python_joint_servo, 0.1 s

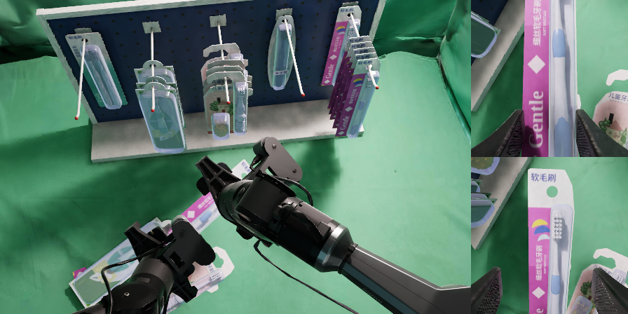R joints 52 103 -93 -15 56 101, 309 34 206, 44 26 -86, -60 -63 -49, 68. L joints -60 76 -41 59 45 -41, 257 123 153, 71 -11 -69, -60 -62 -51, 39. Camera -8 4 908, 49 2 -87, 0 -100 -2
right.servo_j([0.905, 1.799, -1.616, -0.261, 0.980, 1.760])
right.gripper.move(0.068)
left.servo_j([-1.051, 1.334, -0.715, 1.021, 0.778, -0.715])
left.gripper.move(0.039)

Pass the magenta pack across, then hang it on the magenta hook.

right.servo_j([0.867, 1.868, -1.606, -0.215, 0.906, 1.741])
left.servo_j([-1.051, 1.333, -0.715, 1.021, 0.778, -0.715])
left.gripper.move(0.028)
